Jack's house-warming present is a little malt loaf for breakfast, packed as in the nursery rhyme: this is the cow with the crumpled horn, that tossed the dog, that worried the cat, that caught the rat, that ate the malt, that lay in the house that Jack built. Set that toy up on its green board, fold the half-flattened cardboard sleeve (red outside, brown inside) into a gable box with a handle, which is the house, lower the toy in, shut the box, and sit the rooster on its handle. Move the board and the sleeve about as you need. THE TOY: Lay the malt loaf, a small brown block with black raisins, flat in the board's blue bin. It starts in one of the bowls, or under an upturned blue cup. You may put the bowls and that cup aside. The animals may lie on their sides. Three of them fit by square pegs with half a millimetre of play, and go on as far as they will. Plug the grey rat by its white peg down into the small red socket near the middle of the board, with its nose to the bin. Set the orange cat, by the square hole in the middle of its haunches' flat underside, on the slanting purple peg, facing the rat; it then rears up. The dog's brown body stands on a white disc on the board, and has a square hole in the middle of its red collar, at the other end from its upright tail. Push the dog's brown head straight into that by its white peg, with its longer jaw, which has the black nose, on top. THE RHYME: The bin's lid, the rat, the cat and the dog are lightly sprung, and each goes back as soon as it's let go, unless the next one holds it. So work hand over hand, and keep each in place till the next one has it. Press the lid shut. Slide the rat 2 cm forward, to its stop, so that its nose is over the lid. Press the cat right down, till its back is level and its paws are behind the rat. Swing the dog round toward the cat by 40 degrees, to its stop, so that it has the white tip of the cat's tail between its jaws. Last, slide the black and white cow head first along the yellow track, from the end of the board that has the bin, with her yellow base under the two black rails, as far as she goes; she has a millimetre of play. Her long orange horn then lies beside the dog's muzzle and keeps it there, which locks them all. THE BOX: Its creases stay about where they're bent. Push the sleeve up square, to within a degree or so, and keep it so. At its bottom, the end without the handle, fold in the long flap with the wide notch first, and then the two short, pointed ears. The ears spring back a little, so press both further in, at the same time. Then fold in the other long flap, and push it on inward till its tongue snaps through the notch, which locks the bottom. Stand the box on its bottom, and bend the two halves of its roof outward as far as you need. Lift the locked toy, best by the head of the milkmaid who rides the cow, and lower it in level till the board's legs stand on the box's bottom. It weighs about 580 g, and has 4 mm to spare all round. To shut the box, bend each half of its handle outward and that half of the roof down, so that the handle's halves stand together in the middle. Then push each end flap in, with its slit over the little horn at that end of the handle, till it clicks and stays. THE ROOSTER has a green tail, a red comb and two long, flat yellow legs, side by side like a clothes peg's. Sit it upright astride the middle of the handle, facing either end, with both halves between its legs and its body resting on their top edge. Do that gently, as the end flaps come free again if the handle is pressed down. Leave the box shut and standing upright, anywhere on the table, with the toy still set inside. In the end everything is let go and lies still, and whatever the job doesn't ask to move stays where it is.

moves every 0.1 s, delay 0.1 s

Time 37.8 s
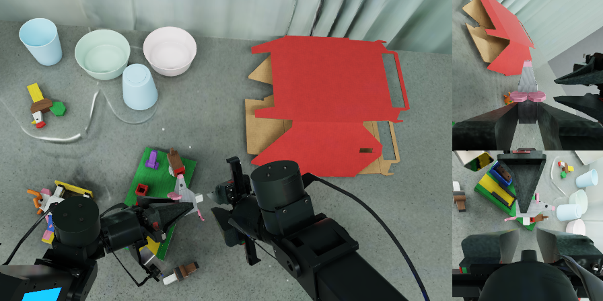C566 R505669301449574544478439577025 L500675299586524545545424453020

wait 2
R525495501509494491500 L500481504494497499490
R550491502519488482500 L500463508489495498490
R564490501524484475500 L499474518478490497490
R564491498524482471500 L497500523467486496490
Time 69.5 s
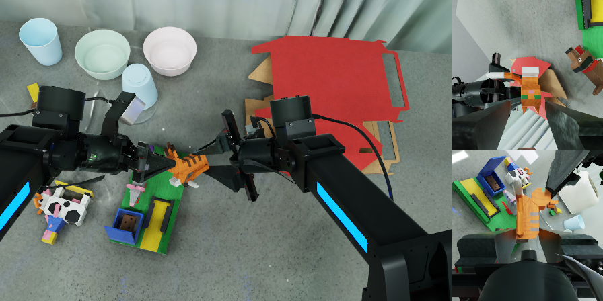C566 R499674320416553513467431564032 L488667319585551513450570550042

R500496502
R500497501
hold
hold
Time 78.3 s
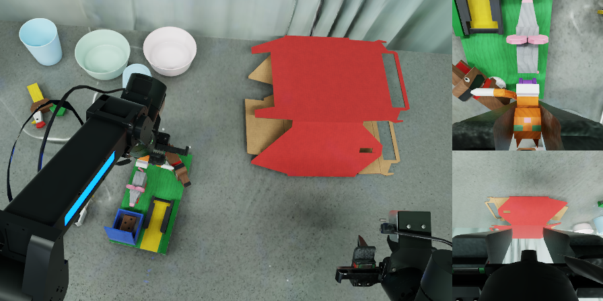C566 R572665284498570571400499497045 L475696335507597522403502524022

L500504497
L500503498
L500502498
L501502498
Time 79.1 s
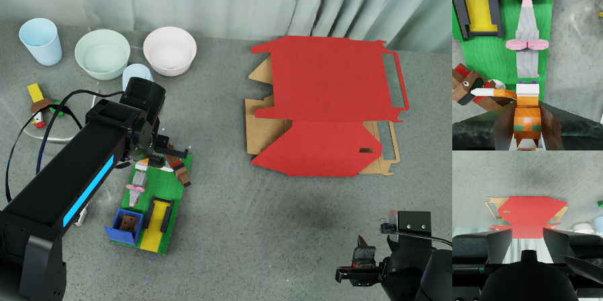C566 R572665284498570571400499498045 L475697335507597523403502524022

L500502499
L500502499
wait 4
L500501499500500500514
L500500500500500500507
L500496499500500500509
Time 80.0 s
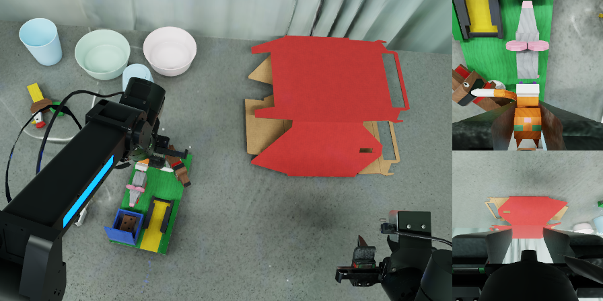C566 R572665284498570571400499498045 L475697334507597522403502524030

L500492500
L499478497
L499464493
L496448495
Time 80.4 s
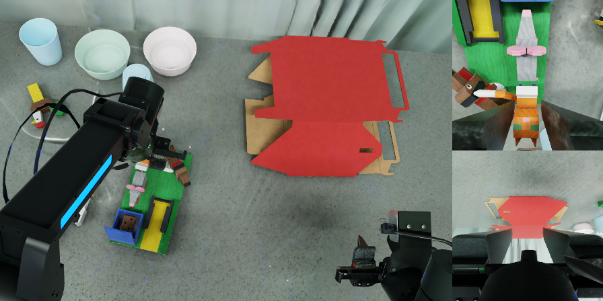C566 R572665284498570571400499498045 L475692332508598520403503524032

L493441498503500500500
L479462498505501499509
L466485496506501499509
L473498500505501500505
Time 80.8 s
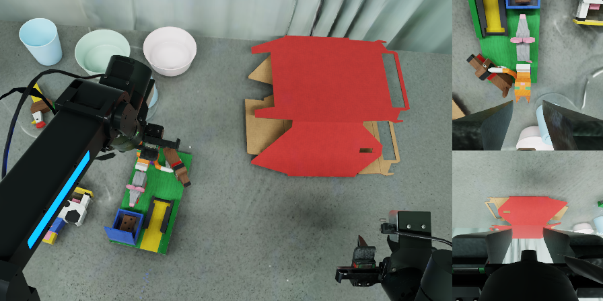C566 R572665284498570571400499498045 L470678330509597523403503524038

L477502500506502500500
L477504496508503499500
L469507493509502499500
L473503499509501499500
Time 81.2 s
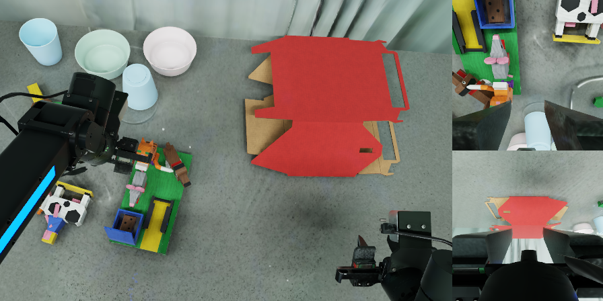C566 R572665284498570571400499498045 L458682325509596526403503525040

L478503496509502500500
L479505491509503500500
L474508487509502500500
L480504493508501500500
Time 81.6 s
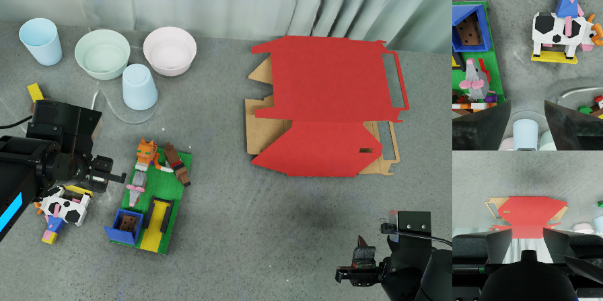C566 R572665284498570571400499498045 L450686320510595531404502526040

L483504491509502500500
L483506486509502501500
L478508481509502501500
L483504490508502501500
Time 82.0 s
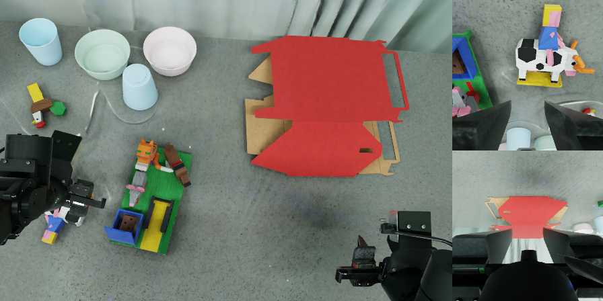C566 R572665284498570571400499498045 L441692310510593536404500527040

L486504489509502501500
L487507484509502502500
L484510479508502502500
L487505487508501502500
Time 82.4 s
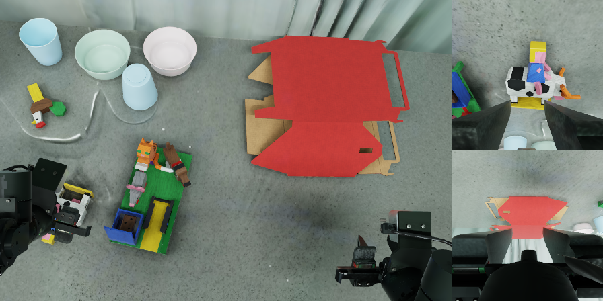C566 R572665284498570571400499498045 L437696303510591540404498528040

L490503491508501502500
L493502492508502501500
L493503492507502501500
L495501495506501501500
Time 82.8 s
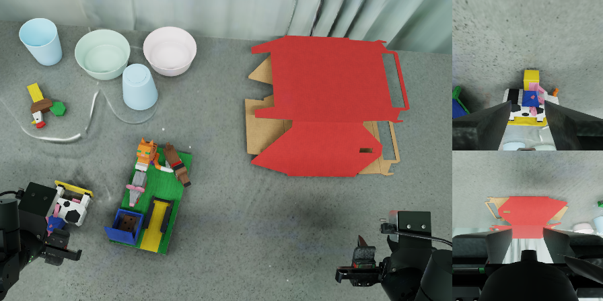C566 R572665284498570571400499498045 L433700296509589544404495529040

L496499497506501502500
L496498499505501501500
L496498500505501501500
L497498500505501501500
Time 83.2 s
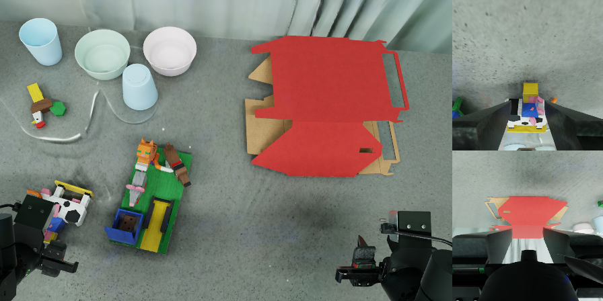C566 R572665284498570571400499498045 L432702292508588546405494529040

L497498499505501501500
L497498499504500501500
L497497501504500501500
L498496504504501501500
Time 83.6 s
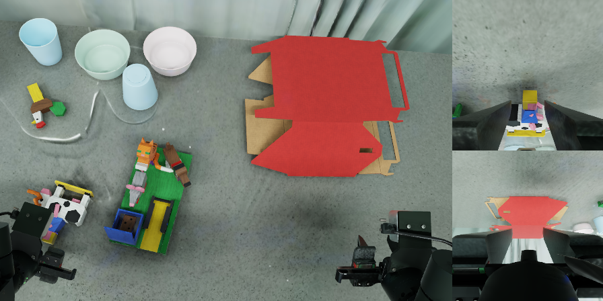C566 R572665284498570571400499498045 L431704290508588547405493529040

L498495505504501501500
L499495505503500501500
L500495504
L500495504
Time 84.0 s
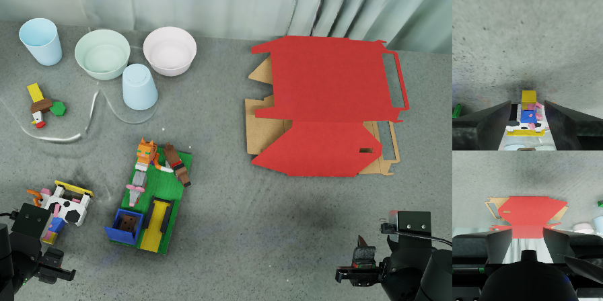C566 R572665284498570571400499498045 L431704290508587548405492530040

L499496503
L499498502
hold
hold
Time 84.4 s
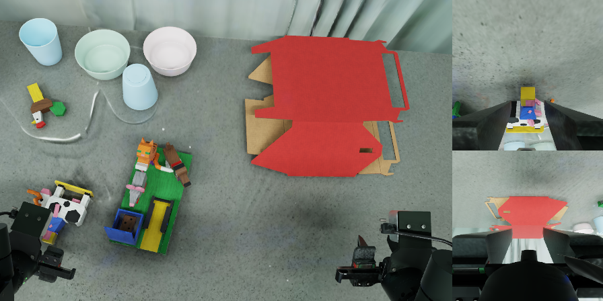C566 R572665284498570571400499498045 L431703291507586550405491529040

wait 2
L500506504
L501510507
L501512507
L501508505
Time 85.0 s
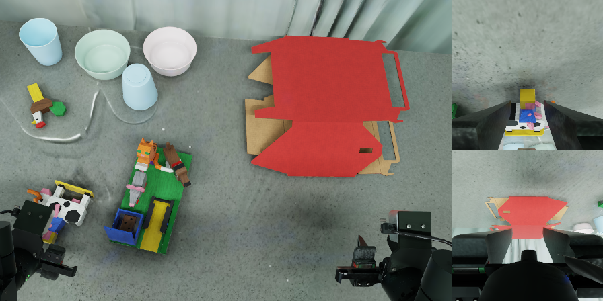C566 R572665284498570571400499498045 L431705292507586550405491529040

L500507505
L500507505
L500508504
L501508504
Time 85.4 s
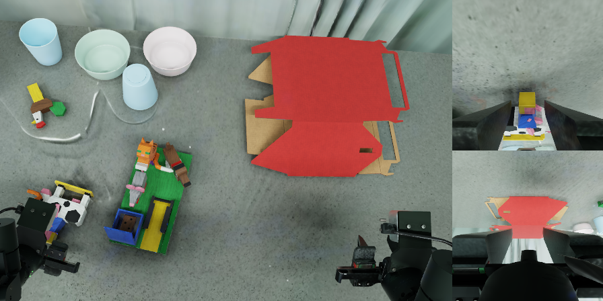C566 R572665284498570571400499498045 L431707294507586550405491529040

L501506503
L500505502500500500489
L500505502500500500489
L500504501500500500477
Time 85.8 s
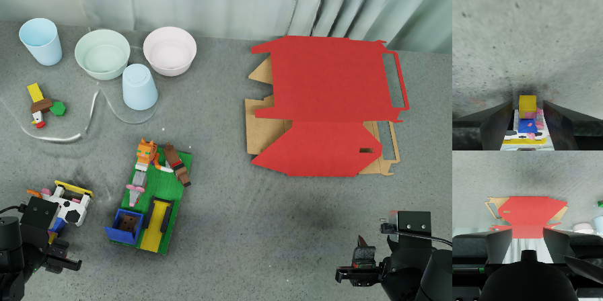C566 R572665284498570571400499498045 L431709295507586550405491529031

L500502500500500500482
L500501500500500500490
L500502500499500499494
L500502499499500499494
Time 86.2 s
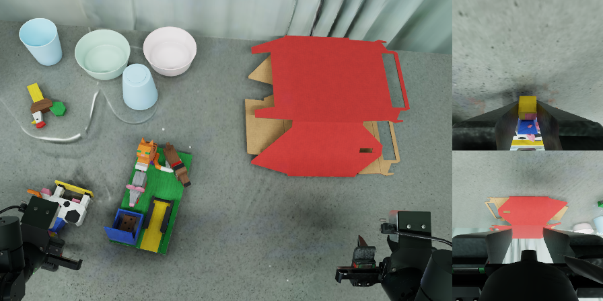C566 R572665284498570571400499498045 L431709296507586551405491529020

L500502499499500499494
L500501498499500500489
L500501498
L500501498
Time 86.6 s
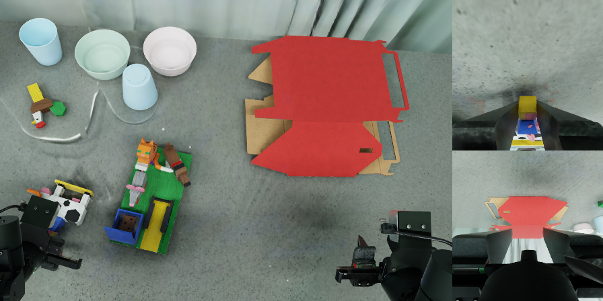C566 R572665284498570571400499498045 L431709296507586551405491529020

L500501498
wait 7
L500486500
L500470500
L500459503
L499455508504500500490
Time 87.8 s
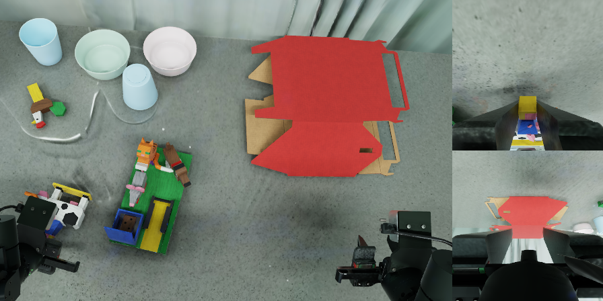C566 R572665284498570571400499498045 L431702294507588548405492529020

L500455509503497497490
L501455510501494493490
L504467515499486483490
L507481518497479475490
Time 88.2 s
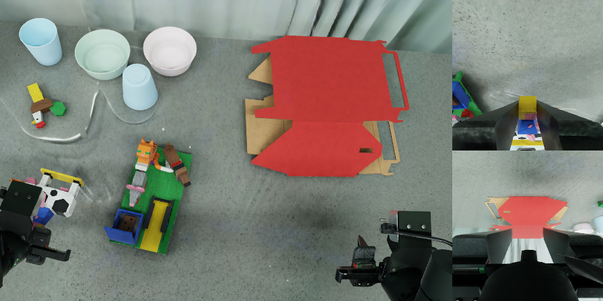C566 R572665284498570571400499498045 L431688296510587547402500521020

L508491519495474470490
L507492521494472470490
L506491523494472470490
L506490523493472470490
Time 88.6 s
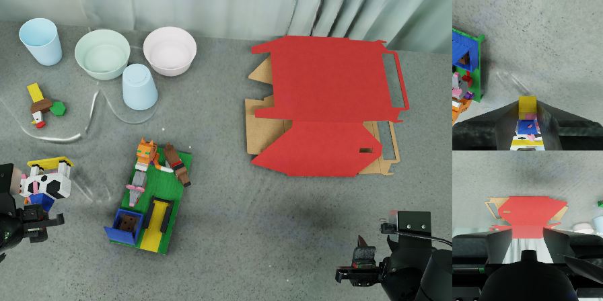C566 R572665284498570571400499498045 L433688300526586544407535486020

L505490522492473470490
L504490522491473471490
L503490521490474471490
L503489521489474471490
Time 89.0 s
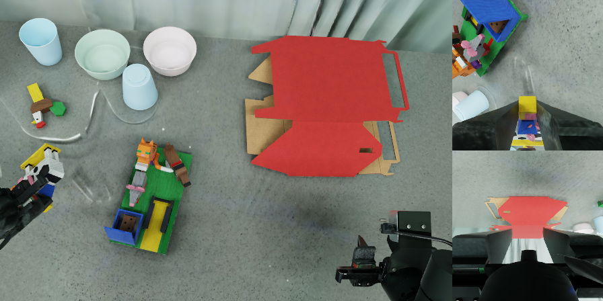C566 R572665284498570571400499498045 L434688305541581542436559450020

L501489521487474471490
L500489521486475472490
L499489520485475472490
L499488519484476472490
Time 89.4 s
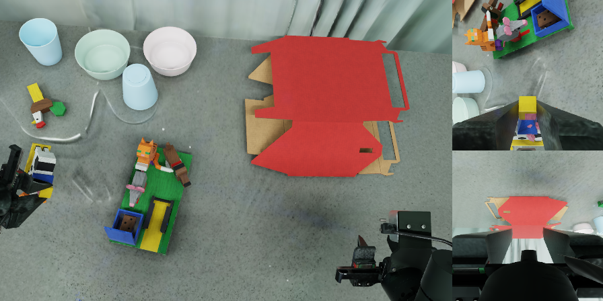C566 R572665284498570571400499498045 L434687309552574542473561426020

L498488518484477472490
L497488518483477472490
L495488518481478471490
L494487518481479471490
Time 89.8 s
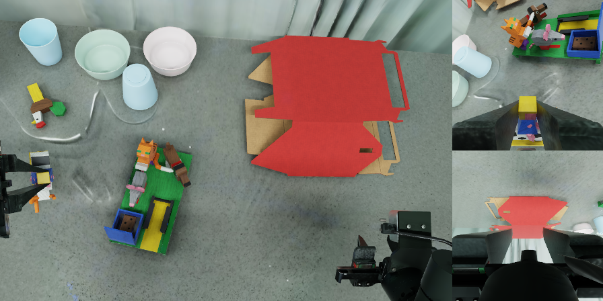C566 R572665284498570571400499498045 L434684314564563543521540411020

L493487516480479471490
L493488515479480471490
L495502512486486479490
L498515507493493488490
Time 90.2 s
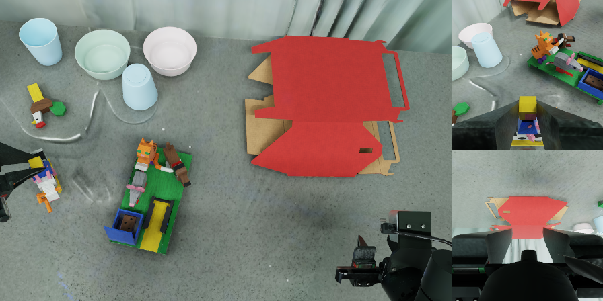C566 R572665284498570571400499498045 L433683318572552545550505414020

L499513505499497495490
L499502505502499497490
L499495506503500498490
L499494505503500499490
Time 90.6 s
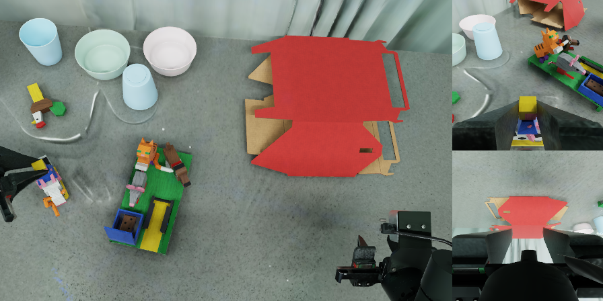C566 R572665284498570571400499498045 L433687318573551545553500415020

L499495504
L500496503
L500496503
L500497502
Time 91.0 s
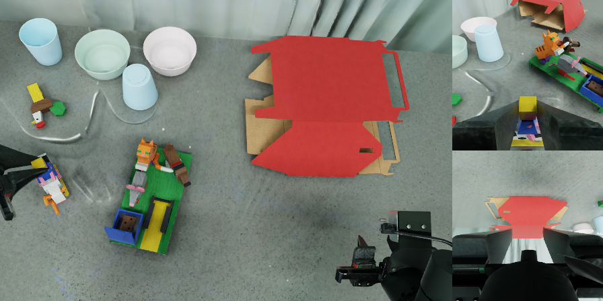C566 R572665284498570571400499498045 L433686319573550546553501415020

L499498501
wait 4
L501503501
L501506500
L501506500
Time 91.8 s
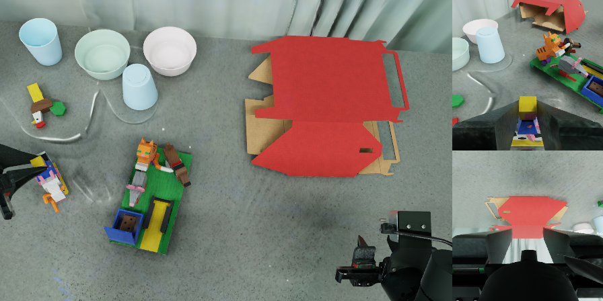C566 R572665284498570571400499498045 L432686319573550547553503415020

L501509499
L502510499
L502508499
L501505500
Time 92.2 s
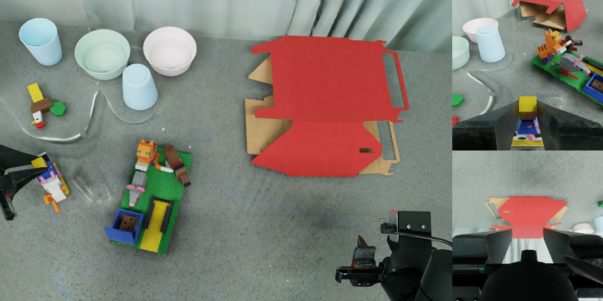C566 R572665284498570571400499498045 L433688319573550547553503415020

L501504500
L501504499
L501503499
L501503499
L501503499
L501502499
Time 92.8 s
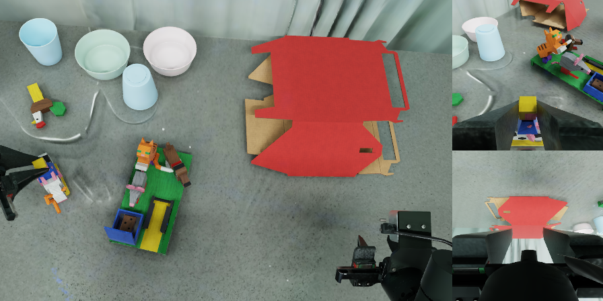C566 R572665284498570571400499498045 L433689319573550547553502415020

hold
hold
hold
R495500504500500503482 L500500500500500500514
R490500508500499505482 L500500500500500500507
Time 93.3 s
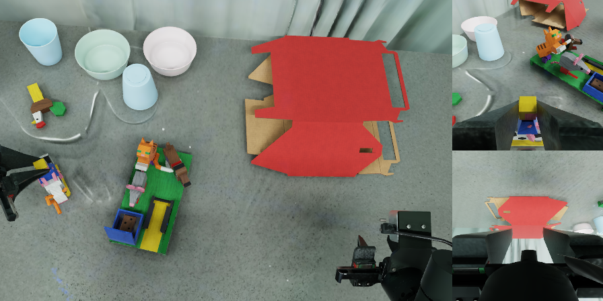C566 R571665285497571571400499498039 L433689319573550546553502415022

R487498512500498507471 L499501500500500500514
R486495514501498508480 L499502500499500501509
R477494522500497513481 L488492494499500501506
R469495528499496517491 L478482487
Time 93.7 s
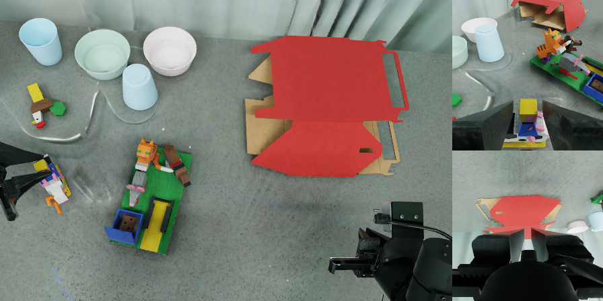C566 R566666289489571570401489495001 L432688319574549546552502415036

R457497535498495523500 L473469483
R450498538496495526500 L476458485
R444501537494494527500 L497458488500504502494
R442503534493494527500 L514463488498506503494
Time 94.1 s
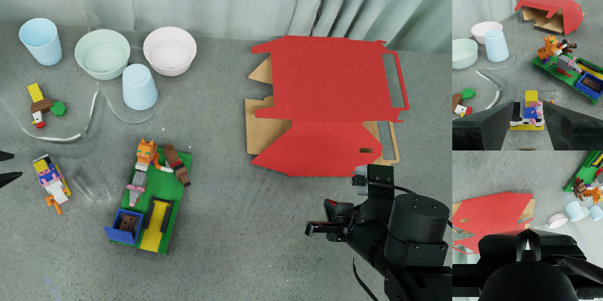C566 R551666301467569565407464491000 L424677315573550547553502415035

R440507528490494527500 L516479491498505503477
R439509525488494526500 L509491494499503502480
R439514520486493525500 L510498493498503504477
R439515517485493524500 L518497490497505506487
